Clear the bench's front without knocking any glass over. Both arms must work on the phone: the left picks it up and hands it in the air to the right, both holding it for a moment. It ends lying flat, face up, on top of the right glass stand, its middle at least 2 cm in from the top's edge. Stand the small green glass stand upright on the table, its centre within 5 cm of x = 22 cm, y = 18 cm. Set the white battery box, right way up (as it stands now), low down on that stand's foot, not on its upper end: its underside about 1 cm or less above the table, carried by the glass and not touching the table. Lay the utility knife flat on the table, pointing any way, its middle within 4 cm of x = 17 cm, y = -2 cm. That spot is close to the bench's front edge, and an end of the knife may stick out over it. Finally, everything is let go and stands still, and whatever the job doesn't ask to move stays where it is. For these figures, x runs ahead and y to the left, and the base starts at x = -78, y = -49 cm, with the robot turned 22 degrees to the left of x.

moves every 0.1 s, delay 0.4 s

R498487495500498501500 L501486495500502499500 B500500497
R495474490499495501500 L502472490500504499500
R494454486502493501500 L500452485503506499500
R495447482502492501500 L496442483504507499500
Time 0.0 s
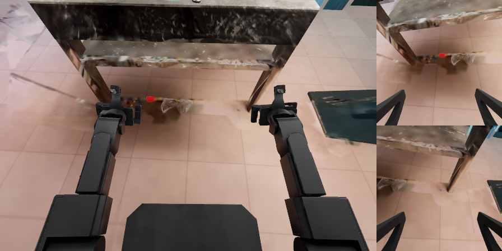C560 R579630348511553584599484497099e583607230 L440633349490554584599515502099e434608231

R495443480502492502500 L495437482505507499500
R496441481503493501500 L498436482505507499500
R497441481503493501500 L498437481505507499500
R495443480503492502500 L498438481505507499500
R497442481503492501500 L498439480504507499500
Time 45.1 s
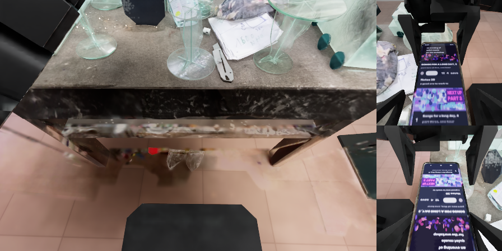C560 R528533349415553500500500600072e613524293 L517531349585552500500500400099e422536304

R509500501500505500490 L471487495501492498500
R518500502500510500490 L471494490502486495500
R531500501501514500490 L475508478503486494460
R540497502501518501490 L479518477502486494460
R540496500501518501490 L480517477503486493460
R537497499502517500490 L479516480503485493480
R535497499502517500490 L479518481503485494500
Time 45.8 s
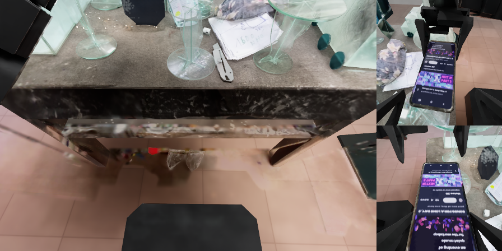C560 R529534350416554505506501600072e615525291 L509526348587549508510499400099e414536300

R536496498502518500490 L480520482504485494500
R537497499502518500490 L482521483504486494500
R537498498502517499490 L483524484504486494500
R536502499501517499490 L487526488504485494500
R535504499501517500490e514506473 L490529490504485494500
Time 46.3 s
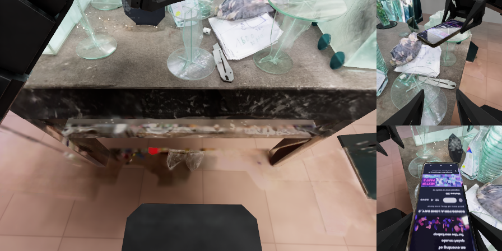C560 R549535353423553535542502591072e629526275 L498536341585536539542499409045e399553283

R530506499502514500490e511507478 L497532493504485494500
R522506498502511500490 L501533497504486494500
R512501498501506499490 L507523496501494496500
R505495498 L512522497500496496500
R502494499 L508518502503493496500
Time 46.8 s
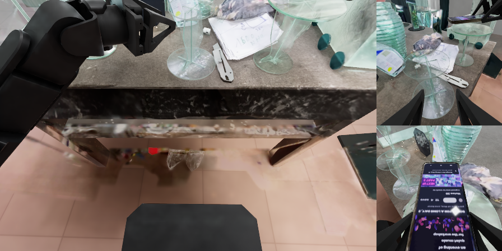C560 R567537354438554557569501573072e637526263 L490548338572523565567502426045e395567268

R502494499 L510526500500493497500
R502494499 L510525500499495498500
R502494499 L506515501499498498500
R502495499 L505513504499498499500
R502498500 L505512506
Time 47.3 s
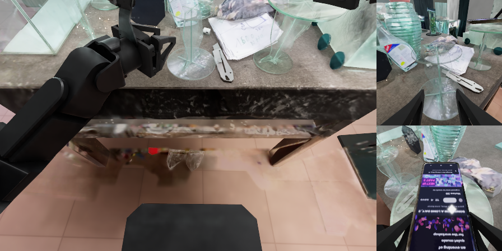C560 R571540354443554562574501567072e639528259 L490557339561513578579502438045e400577262

R501498500 L508512506498499500500
L507512506498498500500
L507510506
L507510506499499499500
L505509505
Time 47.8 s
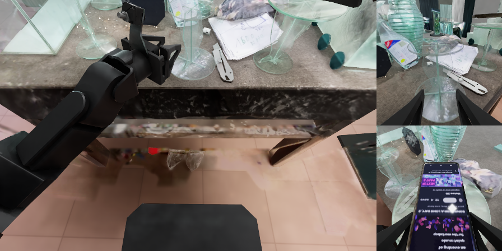C560 R572539354443553562574501567072e639527259 L492561340558510581581501442045e404581261

L504508503
L503507501
L503505501
L503506501
L503506501
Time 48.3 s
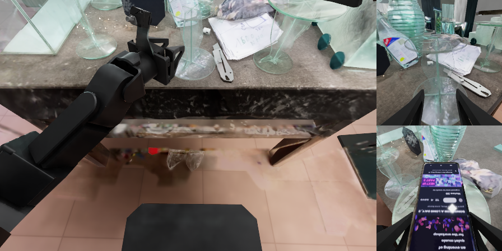C560 R572539354443553562574501567072e639527259 L494563342556510582583500444045e406583262

L503506501
L502504500
L501503500
L500502500
hold
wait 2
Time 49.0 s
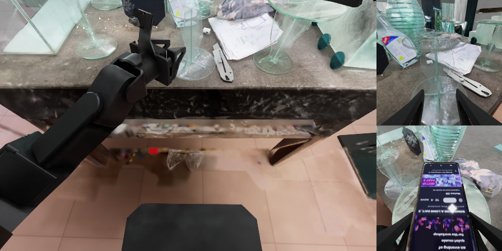C560 R572539354443553562574501567072e639527259 L495564343556510582583500444045e407583262

hold
R500505500 L506502510500499500500
R500510500 L512504517
R501512500 L512503516
R501516498 L507498515502499501500
R501517499 L505498515
R500517499 L508498514
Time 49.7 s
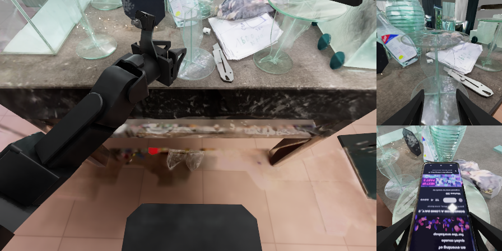C560 R572538354443552563574500567072e639527259 L496566344555511582583499444045e408584263

R500515499 L506496510
R499513499 L504496508
R500512499 L503496508
R500511499 L504496509
R500511499 L504496509
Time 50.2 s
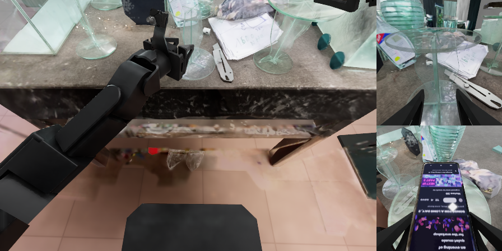C560 R572540354443552564574500567072e640528258 L500567350554511583584500445045e414585267

R500511499 L505496509
R500509499 L504495506
R500505500 L502495504
R500502500 L501495502
L500495502
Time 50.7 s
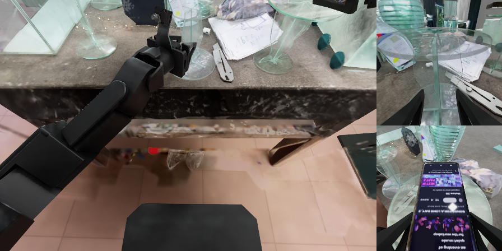C560 R572541354443552563574500567072e640528258 L501568354554511583584500446045e416584269

L501495502
L501494502
L500496501
hold
hold
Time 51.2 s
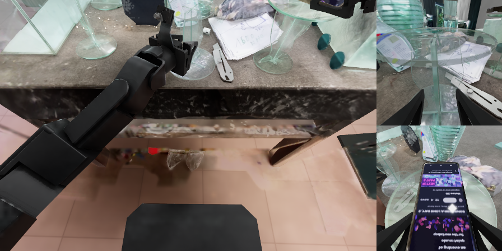C560 R572543354443553563574500567072e640529258 L502568355554511583584500446045e417584270

R500500500500500500525 L500499500500499499460
R500500500500500500525 L500499500500499499460
R500501500500500500521 L501499499500500500468
R500501500500500500505 L499500499500500500488
L499500500500500500495
